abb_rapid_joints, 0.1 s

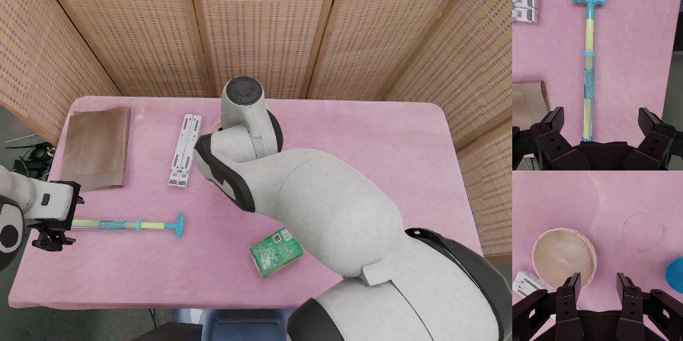R joints 26 32 1 -102 2 145 40, 627 74 131, 15 12 -98, -85 -49 -19, 42. L joints 6 -22 21 -154 11 132 59, 350 424 221, 1 0 -100, -100 -7 -1, 85. Camera 243 -2 879, 37 1 -93, 6 -100 2
T_ROB_R: MoveAbsJ [26.3,32.2,1.1,-102.1,2.3,145.4,39.9], vmax, fine, tool0;
T_ROB_R: g_MoveTo 42.4;
T_ROB_L: MoveAbsJ [6.1,-22.4,21.0,-153.8,10.7,132.4,59.0], vmax, fine, tool0;
T_ROB_L: g_MoveTo 84.7;

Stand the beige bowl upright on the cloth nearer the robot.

T_ROB_R: MoveAbsJ [27.6,34.1,0.2,-99.5,1.0,145.6,41.6], vmax, fine, tool0;
T_ROB_R: g_MoveTo 42.2;
T_ROB_L: MoveAbsJ [6.2,-22.2,21.1,-153.7,10.5,132.3,59.3], vmax, fine, tool0;
T_ROB_L: g_MoveTo 85.0;
